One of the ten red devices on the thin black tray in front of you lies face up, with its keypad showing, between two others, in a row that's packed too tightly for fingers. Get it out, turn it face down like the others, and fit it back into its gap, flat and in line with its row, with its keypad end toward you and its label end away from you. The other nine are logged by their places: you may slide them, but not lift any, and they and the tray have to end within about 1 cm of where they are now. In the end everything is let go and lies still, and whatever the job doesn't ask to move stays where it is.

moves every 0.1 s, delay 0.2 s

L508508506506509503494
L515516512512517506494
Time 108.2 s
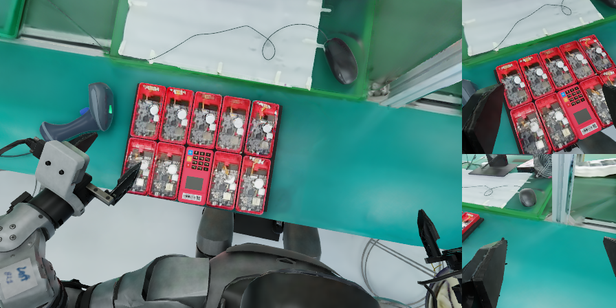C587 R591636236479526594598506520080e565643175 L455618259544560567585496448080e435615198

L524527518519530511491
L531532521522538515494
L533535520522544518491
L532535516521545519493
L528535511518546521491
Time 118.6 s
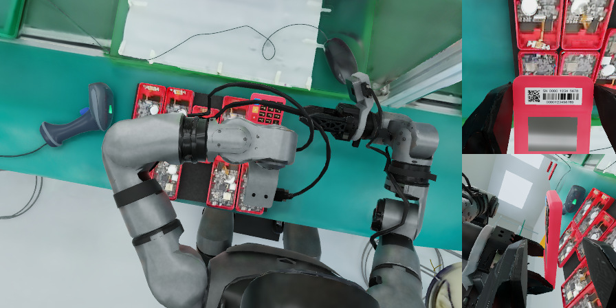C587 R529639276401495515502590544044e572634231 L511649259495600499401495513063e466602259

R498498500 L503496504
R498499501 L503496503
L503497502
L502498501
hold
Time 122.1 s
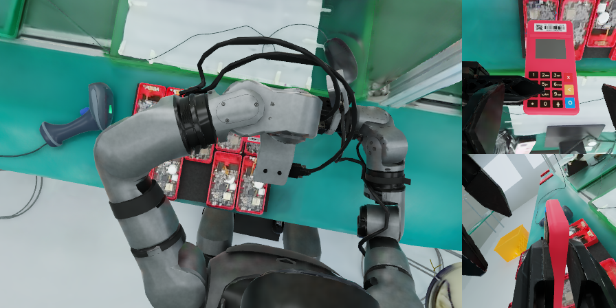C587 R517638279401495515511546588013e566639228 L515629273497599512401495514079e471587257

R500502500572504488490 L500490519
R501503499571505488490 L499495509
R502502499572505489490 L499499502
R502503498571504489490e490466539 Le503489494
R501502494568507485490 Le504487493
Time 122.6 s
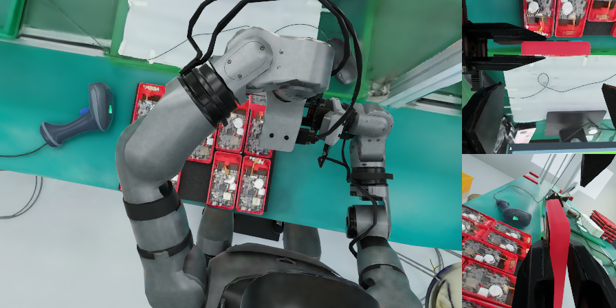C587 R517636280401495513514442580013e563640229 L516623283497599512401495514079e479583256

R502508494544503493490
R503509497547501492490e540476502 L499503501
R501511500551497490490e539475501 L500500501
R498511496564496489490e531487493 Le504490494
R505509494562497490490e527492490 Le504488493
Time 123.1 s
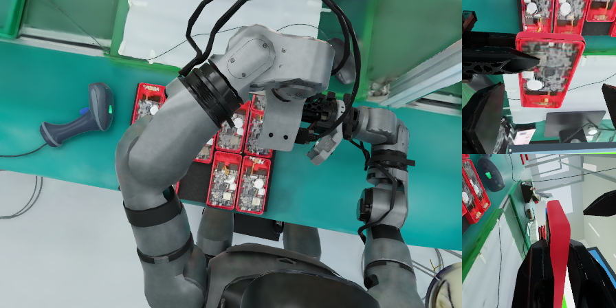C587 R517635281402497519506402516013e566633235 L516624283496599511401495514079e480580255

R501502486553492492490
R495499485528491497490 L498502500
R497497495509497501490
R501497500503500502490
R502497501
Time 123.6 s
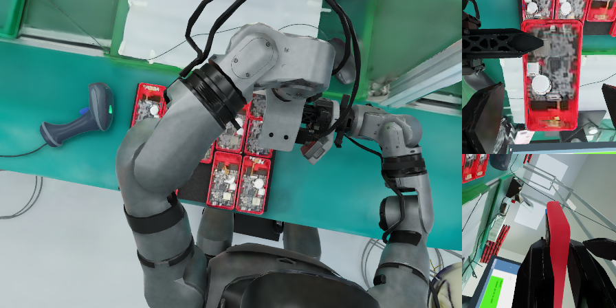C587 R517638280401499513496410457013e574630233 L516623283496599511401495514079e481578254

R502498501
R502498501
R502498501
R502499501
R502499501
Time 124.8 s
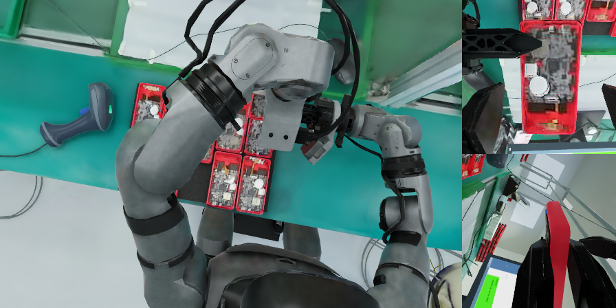C587 R517637280401496513497411455013e574630233 L516624283497599511401495514079e481578254

L498521514
Re505494501 L498509508
Re506493501 L499502503
R498499499 L499499501501500500471
R497499499 L499499501501500500471
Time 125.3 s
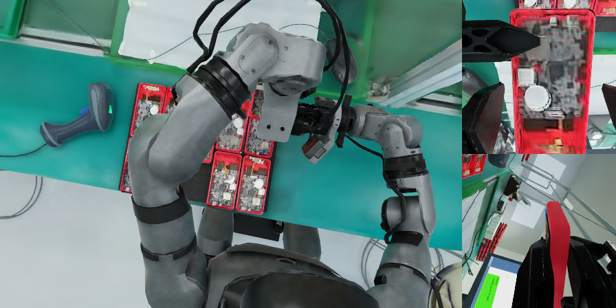C587 R518637280401497514497411455013e574629233 L516632287496599512401494514079e483582256

L499499501501500500483
L500499501500500500488
L499499501500500500488
L500499501500500500488
R500500500500500500527
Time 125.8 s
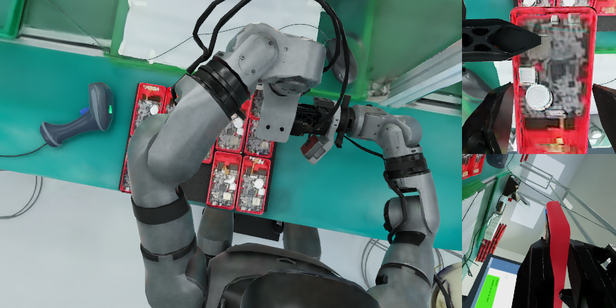C587 R517637280401496513497411455013e575629233 L516631287496599513401494515063e483582256

R500500500500500500527
R500500500500500499520
hold
hold
hold
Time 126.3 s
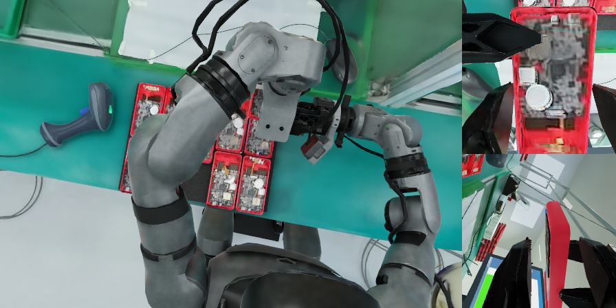C587 R517637280401496513497411455039e575628233 L516631287496599513401494515063e483582256

hold
R512501499499500500500
R524501497498501501500
R540501496495504502500 L486502493e487490494
R548501496491507503500 L473503485498500500490e472487491
R553499498485512506500 L456511471493500503490
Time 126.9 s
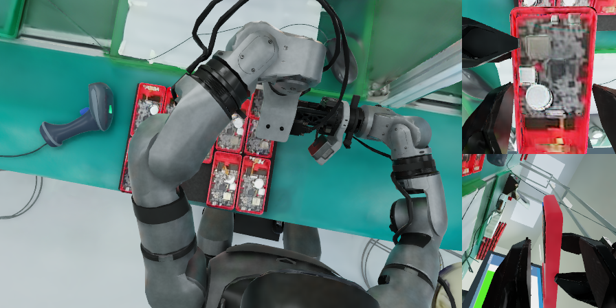C587 R523636279401496514497410456039e578627232 L516631287497599512401495515063e481582256

R552494500481516510500 L451519460489500503490
R547491502478518512500 L452525451485502503490
R542489504478519512500 L456529446483502504490
R537488505477520512500 L460532444481502504490
R534487506477520512500 L462533444481502503490e465522488
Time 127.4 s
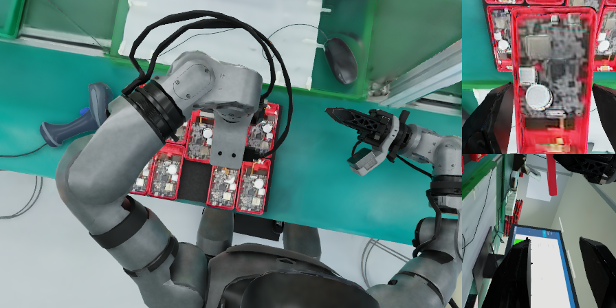C587 R544636279407494536499402481039e586625223 L497636272497600498401497514063e463580250

R526486505483517511500e512495477 L465537444480502503490e469527490
R519487505488513509500e510492482 L467538445481503503490
R509494503493507505500 L473542450483504503490
R503499502496503504500 L474547452482503502490
R503501500 L481543465487503502490
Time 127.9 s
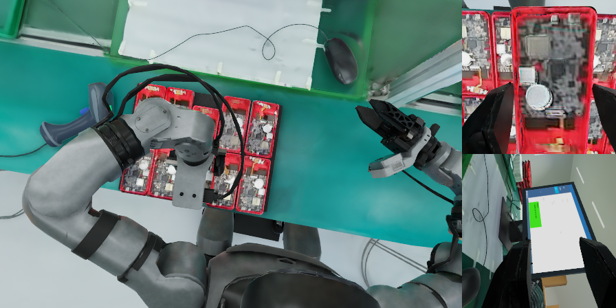C587 R556632281419496559510401507039e591623214 L482652249495595470401499513063e450589245

R503502500 L488535479493503501490
R503502500 L495520491498502501490e500513504
R503503500 L497510495e498509501
R503502500 L500502497
R503501500 L500500497
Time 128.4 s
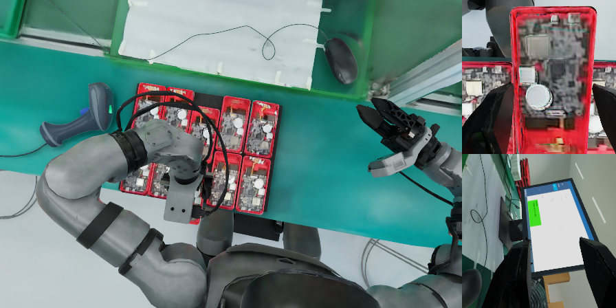C587 R556632281420496560512401509039e592623214 L476667238493590456401499514063e448596246

R502501500 L499500495
L499500494
L499501495
L499501497
hold
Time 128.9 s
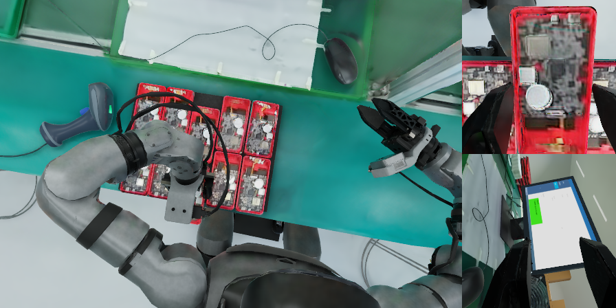C587 R557632281421496561512401509039e592623214 L476667238493590457401499515063e448597246

hold
hold
L500504500
L500508500
L500512501
L500514502
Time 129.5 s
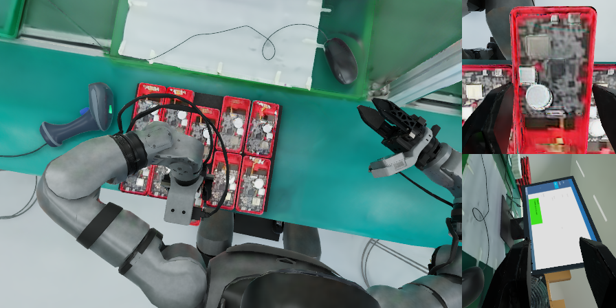C587 R557632281421496561512401509039e592623214 L476668237492590456401499515063e448598246

L501511503
L501507504
L502503507
L502501508
L503500511
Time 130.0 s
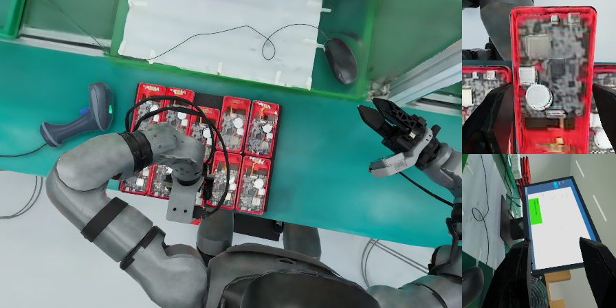C587 R557632281421496561512401509039e592623214 L476673237492589456401498515063e450600248

L504499513
L505499515
L505499516
L505499518
L504498516
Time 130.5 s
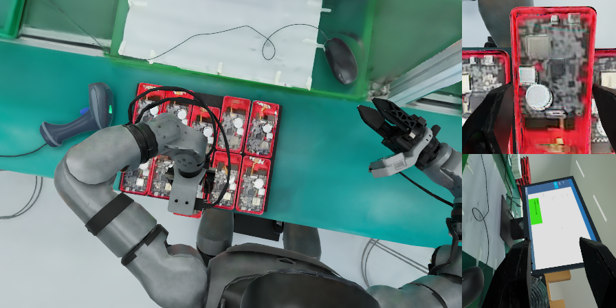C587 R557632281421496561512401509039e592623214 L476673241491589456401498517063e452600250

L504498513
L504498510
L504498507
L503499506
L503499505
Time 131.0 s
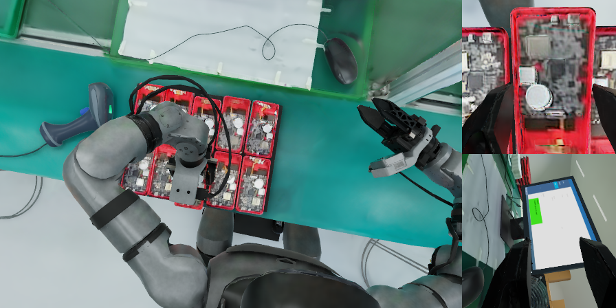C587 R557632281421496561512401509039e592623214 L477673246491589455401498516063e454601252

L503499505
L503499504
L503499504
L503499503
L502499502
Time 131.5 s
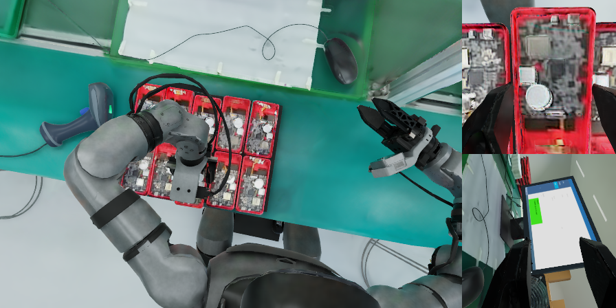C587 R557632281421496561512401509039e592623214 L477673246491589456401498516063e454601253

L501499501
hold
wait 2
L500501500503500499490
L500502501506500498490
L500503501506501499490
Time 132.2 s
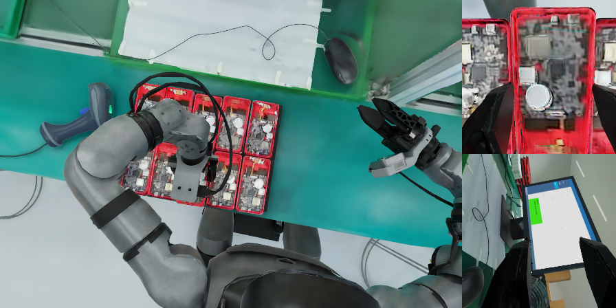C587 R557632281421496561512401509039e592623214 L478673247492590457401499515063e454601253

L499503500503501500490
L500502500501501500514
L499501500501500500507
hold
L498501499
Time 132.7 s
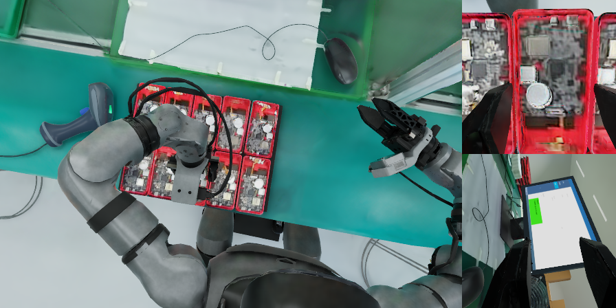C587 R557632281421496561512401509039e592623214 L478673248494592462401500515068e453600251

L498501499
hold
hold
L499494499
L500488499
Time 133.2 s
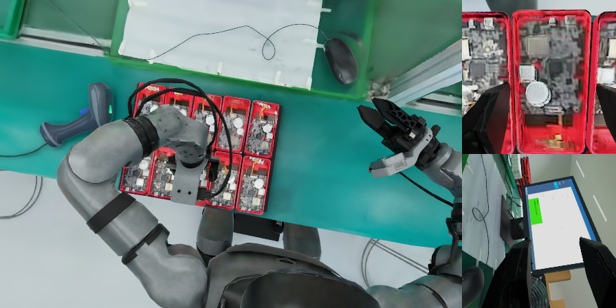C587 R557632281421496561512401509039e592623214 L478673248494592462401499515070e452600251

L501477500
L501470500
L501463503498500500508
L502460506497500500508
L502468507497500500507
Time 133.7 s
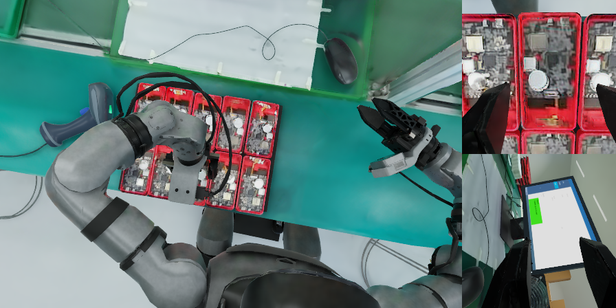C587 R557632281421496561512401509039e592623214 L478665249494593464401499515071e451596249

L502477507497499500500e501496500
L501488503e500501500
L503493503
L502497502
L501499501
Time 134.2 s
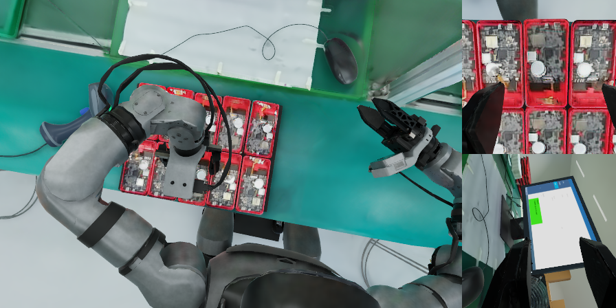C587 R557632281421496561512401509039e592623214 L478654252493592461401499515079e451592248

hold
hold
hold
hold
hold
hold
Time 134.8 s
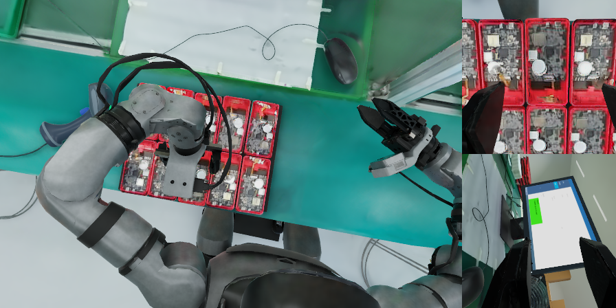C587 R557632281421496561512401509039e592623214 L479654252494592461401500515079e451592248

hold
hold
hold
hold
hold
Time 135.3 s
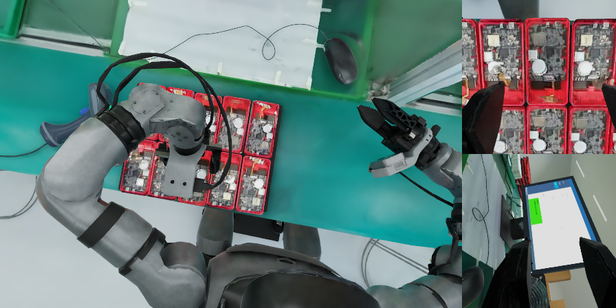C587 R557632281421496561512401509039e592623214 L479653252494592461401500515079e451592248

hold
hold
hold
hold
hold
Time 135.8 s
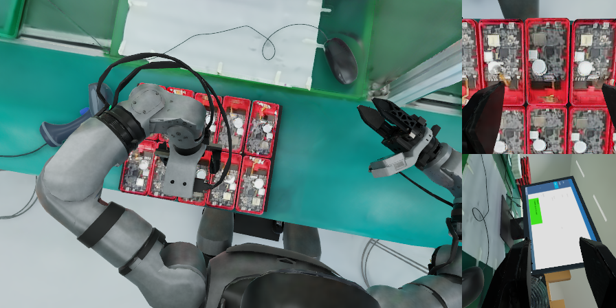C587 R557632281421496561512401509039e592623214 L479653252494592461401500515079e451592248

done
